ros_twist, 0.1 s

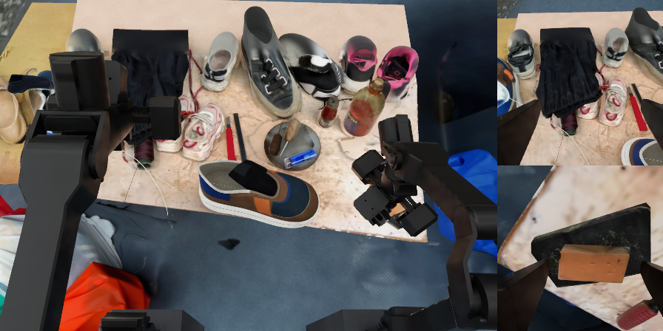R 289 -276 39, 9 -22 -97, 84 54 -5, 77. L 355 228 289, 77 0 -64, -2 -100 -2, 85. Camera -11 42 803, 45 -2 -89, 0 -100 2

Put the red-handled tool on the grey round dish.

right_twist: {linear: {x: 0.030, y: 0.003, z: 0.053}, angular: {x: 0.02, y: 0.44, z: -0.46}}
right_gripper: {position: 0.077}
left_twist: {linear: {x: 0.000, y: 0.000, z: 0.000}, angular: {x: 0.00, y: 0.00, z: 0.00}}
left_gripper: {position: 0.085}
